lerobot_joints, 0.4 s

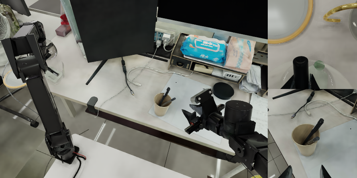R joints 30 59 32 -2 -21 -13, 258 -84 168, 51 72 -48, 81 -58 0, 34. L joints 42 119 101 -54 -15 -42, 321 653 84, 1 39 -92, 100 -7 -2, 15. Camera -137 -28 726, 58 23 -78, 36 -93 0
{"right_j1.pos": 29.6, "right_j2.pos": 59.0, "right_j3.pos": 31.7, "right_j4.pos": -1.9, "right_j5.pos": -21.1, "right_j6.pos": -12.8, "right_grip.pos": 39, "left_j1.pos": 41.5, "left_j2.pos": 118.8, "left_j3.pos": 100.5, "left_j4.pos": -53.8, "left_j5.pos": -15.5, "left_j6.pos": -41.9, "left_grip.pos": 17}

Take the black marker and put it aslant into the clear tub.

{"right_j1.pos": 29.6, "right_j2.pos": 59.0, "right_j3.pos": 31.7, "right_j4.pos": -1.9, "right_j5.pos": -21.1, "right_j6.pos": -12.8, "right_grip.pos": 38, "left_j1.pos": 41.1, "left_j2.pos": 118.0, "left_j3.pos": 97.1, "left_j4.pos": -49.7, "left_j5.pos": -16.3, "left_j6.pos": -41.7, "left_grip.pos": 0}
